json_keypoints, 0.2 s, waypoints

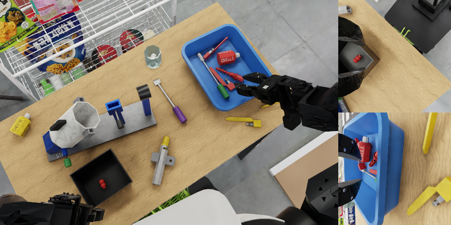R 384 -460 86, 73 12 -68, -10 99 7, 38. L 309 161 117, 10 -11 -99, 73 68 0, 44. Camera 137 6 1077, 28 -19 -94, -57 -82 0
{"right": {"points": [297.1, -474.7, 167.4, 386.9, -489.2, 84.1, 381.3, -431.6, 88.1]}, "left": {"points": [297.0, 174.1, 235.8, 332.6, 183.0, 117.0, 285.4, 139.2, 117.1]}}

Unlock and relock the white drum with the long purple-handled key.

{"right": {"points": [307.4, -450.0, 183.0, 394.2, -463.8, 96.0, 397.8, -406.1, 110.9]}, "left": {"points": [296.9, 174.1, 235.7, 332.9, 183.4, 117.0, 285.0, 138.9, 117.0]}}
